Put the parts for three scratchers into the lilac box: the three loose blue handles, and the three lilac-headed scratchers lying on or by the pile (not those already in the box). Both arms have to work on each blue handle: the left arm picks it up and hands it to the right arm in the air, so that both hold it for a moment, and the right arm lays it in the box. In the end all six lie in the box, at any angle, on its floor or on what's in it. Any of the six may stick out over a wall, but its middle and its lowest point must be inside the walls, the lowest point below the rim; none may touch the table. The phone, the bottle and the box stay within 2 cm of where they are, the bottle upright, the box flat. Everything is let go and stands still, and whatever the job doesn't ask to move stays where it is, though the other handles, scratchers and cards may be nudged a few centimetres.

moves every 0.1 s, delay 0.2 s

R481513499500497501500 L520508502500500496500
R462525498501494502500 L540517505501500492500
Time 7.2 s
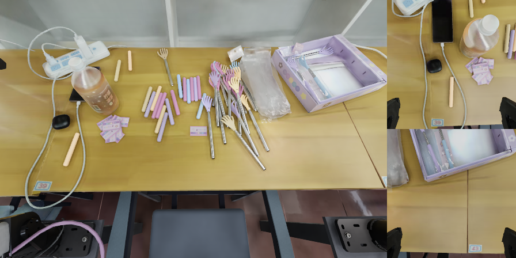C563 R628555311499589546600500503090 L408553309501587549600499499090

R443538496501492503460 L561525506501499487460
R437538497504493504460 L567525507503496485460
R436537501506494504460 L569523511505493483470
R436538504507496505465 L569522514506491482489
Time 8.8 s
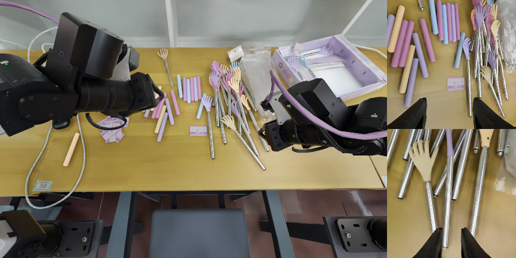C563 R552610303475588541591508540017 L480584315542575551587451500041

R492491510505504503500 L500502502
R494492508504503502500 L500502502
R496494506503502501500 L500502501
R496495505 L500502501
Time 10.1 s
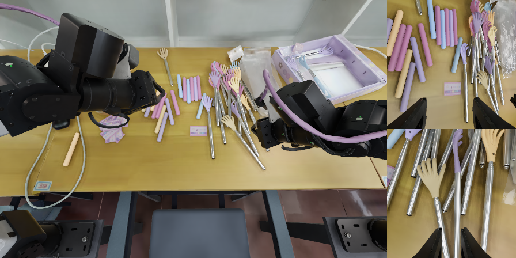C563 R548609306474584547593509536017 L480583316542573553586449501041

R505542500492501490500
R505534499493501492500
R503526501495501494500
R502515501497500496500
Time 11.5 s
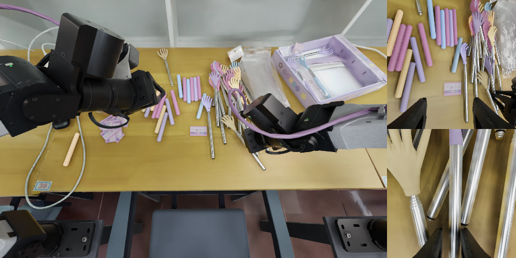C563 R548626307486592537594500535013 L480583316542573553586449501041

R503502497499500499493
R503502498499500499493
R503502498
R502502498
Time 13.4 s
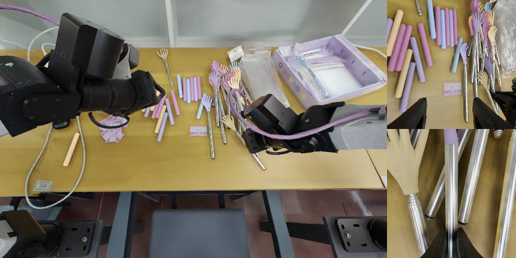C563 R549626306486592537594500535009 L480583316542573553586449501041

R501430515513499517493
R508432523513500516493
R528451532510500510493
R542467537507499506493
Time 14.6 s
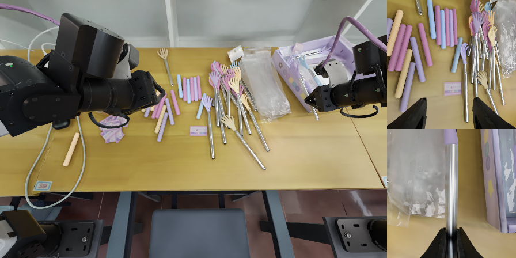C563 R594606331484587547596503527009 L480583316542573553586449501041

R557480556507491498493
R558480556507492497493
R560481555506492497493
R560481554506493497493
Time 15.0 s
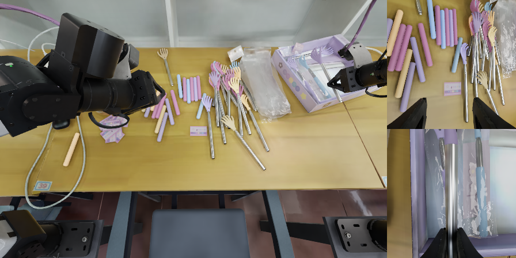C563 R616605347487587547596499527009 L480583316542573553586449501041

R561482553506493497493
R561483551505494496493
R553492545503494497493
R545499538501494499493
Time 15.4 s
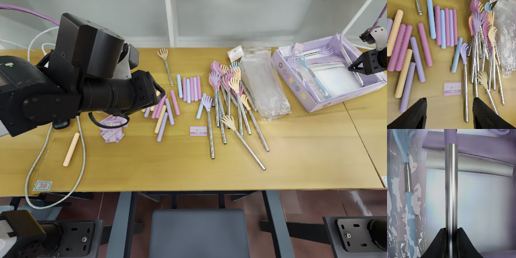C563 R639604363491587548596494528009 L480583316542573553586449501041

R528515525498495501493
R516527517496495503493
R503534509495496505493
R499534509496496505493
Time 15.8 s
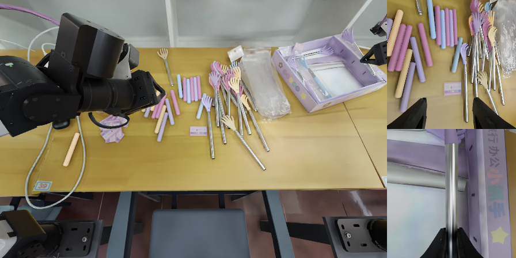C563 R655609374493589546595492530009 L480583316542573553586449501040

R498523509498497505493
R500513511501498504493
R500500513504499503493
R500497512504499502493
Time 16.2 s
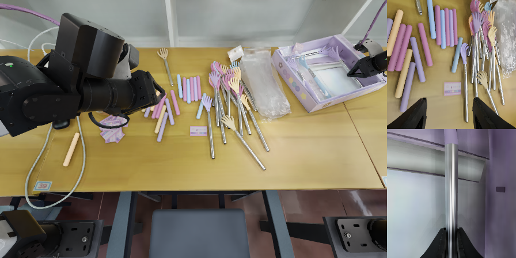C563 R655624372489593536595499532009 L480583316542573553586449501040

R501497511504499502493
R500497511504499502493
R500496511504499502493
R500497511504499502493
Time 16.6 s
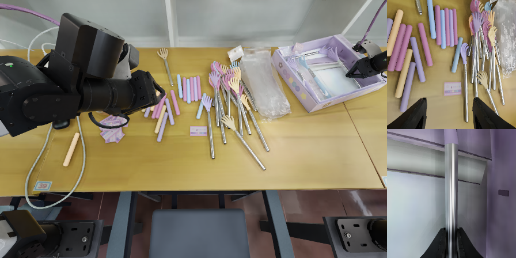C563 R655625373488593535595499533009 L480583316542573553586449501040

R500496511504499502514
R500496511504499502508
R500496509504499502506
R500494507504499501500
R501494505
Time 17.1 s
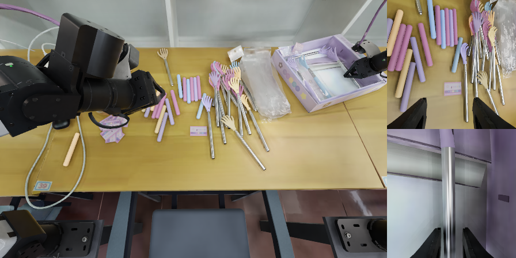C563 R655626374487592536594500533018 L480583316542573553586449501040

R501495503
R502496502
R502497501
R502497500
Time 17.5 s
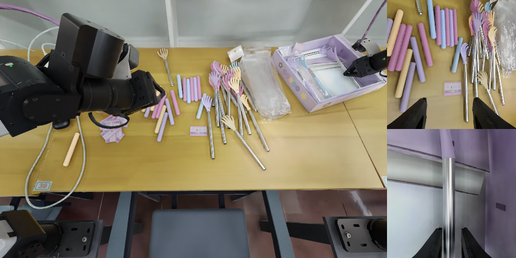C563 R655625375486591538594500534017 L480583316542573553586449501040

R501498500
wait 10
R497476500503500499500
R494454500507500497500
R482439497510501497500
R471429494511502497500
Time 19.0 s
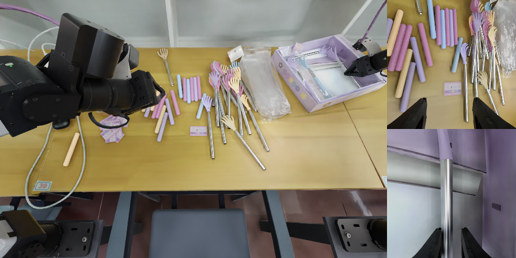C563 R655624375486591539594500534017 L480583316542573553586449501040

R452443491510504498500
R434464489507506500500
R419488483502508502500
R416499482500510503500
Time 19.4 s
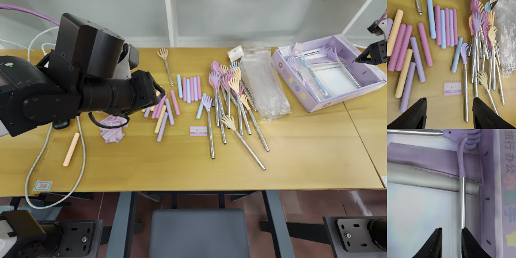C563 R647605372489587548594494533017 L480583316542573553586449501040

R418500482500513503500
R421495482502514503500
R422492482503515504500
R422491482503516504500
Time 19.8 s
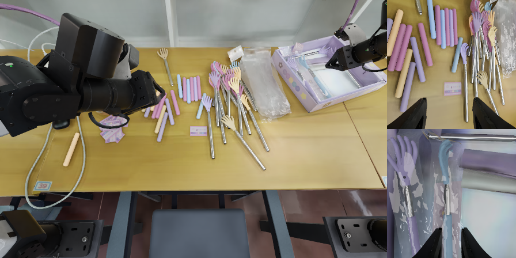C563 R616606364487588545595498531017 L480583316542573553586449501040

R422492482503517504500
R423494481502517504500
R424496479502517504500
R425496478501517504500
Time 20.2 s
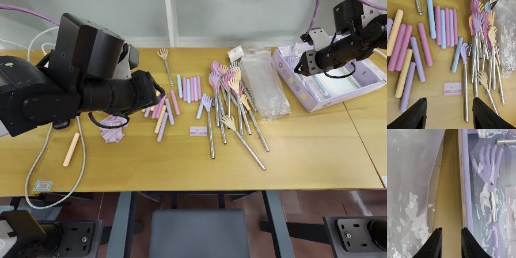C563 R587604358487588546597501525017 L480583316542573553586449501040

R425496479501518504500
R424497482501518503500
R425507481499517502500
R427516478498516500500
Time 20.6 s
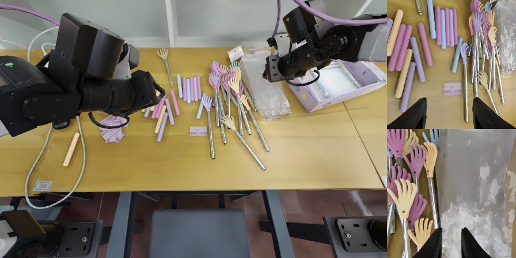C563 R558601349486586549598506518017 L480583316542573553586449501040

R438521479498514499500
R446523481498513498500
R466520487499511497500
R479517492500510497500
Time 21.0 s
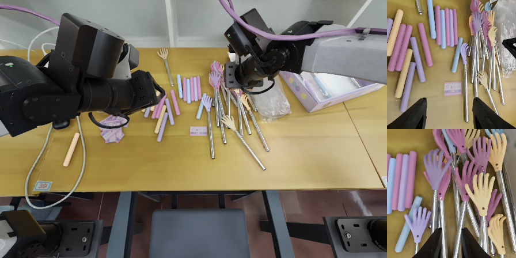C563 R530603343486586548599510511017 L480583316542573553586449501040

R495513496500508496500
R501510499501507496500
R505508501501506496500
R504508501501504496500
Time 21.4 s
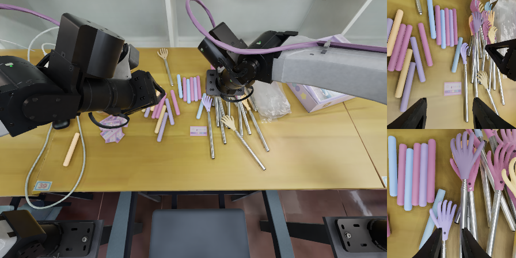C563 R521606339487587548599511506017 L480583316542573553586449501040

R503508501501504496500
R503508501502503496500
R503508500501503497500
R502506499501501497500
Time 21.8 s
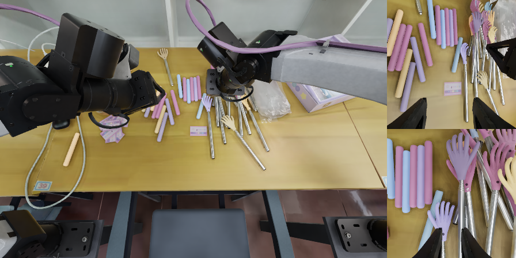C563 R522607340490587548599510504017 L480583316542573553586449501040

R501504499
R501503499
R501502499
hold
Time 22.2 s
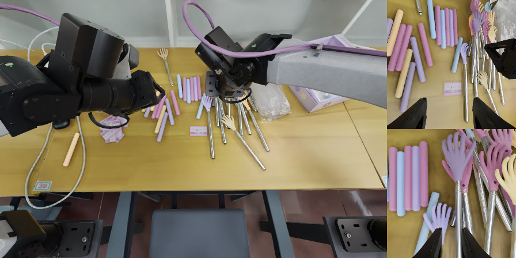C563 R523608340493587550600507502017 L480583316542573553586449501040

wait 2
R498503500504499493500
R496506501508499486500
R493508503513498479500
R492506505516498475500
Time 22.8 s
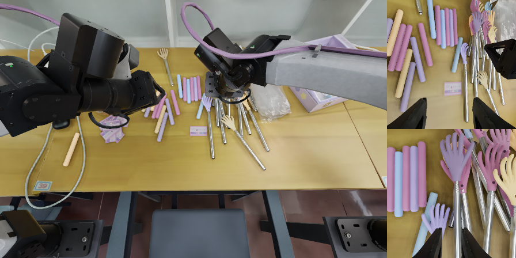C563 R523609340495586551600504502017 L480583316542573553586449501040

R496502507517498474500
R500497509517499475500
R505494509514500479500
R507492508511500483500
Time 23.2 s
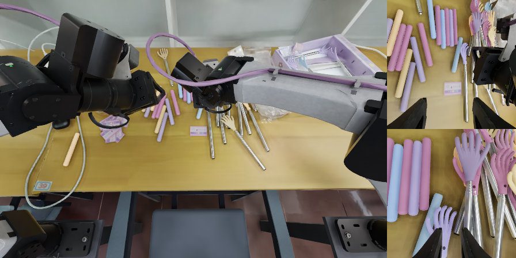C563 R517614340511578562598482504017 L480583316542573553586449501040

R507491506507501489500
R506491505504500493500
R504492504503500496500
R503495502502500497500
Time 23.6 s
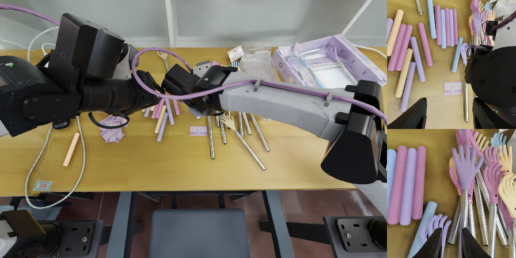C563 R518614341521569569595469502017 L480583316542573553586450501040

R502495502
R501496502
R500497502
hold
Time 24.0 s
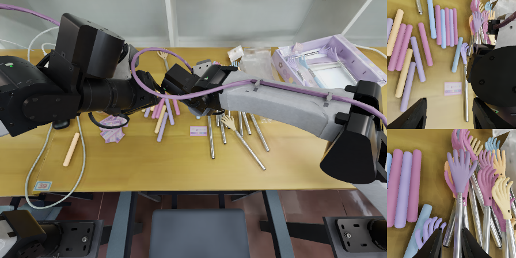C563 R518612342523567570594466501017 L480584316542573553586450501040

hold
R500502500
hold
hold
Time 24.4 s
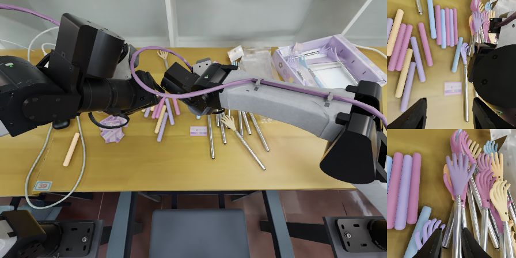C563 R518612342523566571594465501017 L480584316542573553586450501040

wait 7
L487501501500497500500
L473502502500493501500
R504509497498500498500 L465501501501491500500
R508518495496500495500 L462497501502491499500
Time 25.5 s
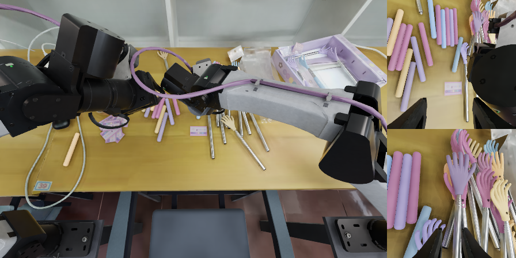C563 R518612342524567571594465501017 L479584316542574553587450502040

R513526494495500493500 L470494499502493499500
R518533494494501491500 L479495499502495499500
R519534495494501491500 L488498498
R515529497495501493500 L492500498
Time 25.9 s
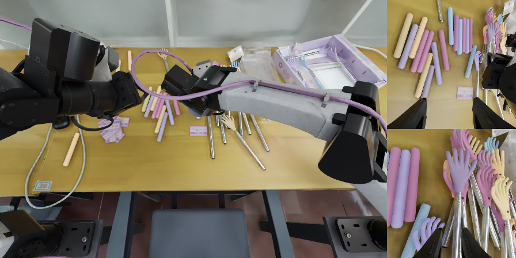C563 R519614341525567570593463502017 L469584317537573557586449509040

R512520498496501495500 L494499499
R510514499497501497500 L495498499
R509510500498501497500 L495497499
R509510500498501497500 L495498499
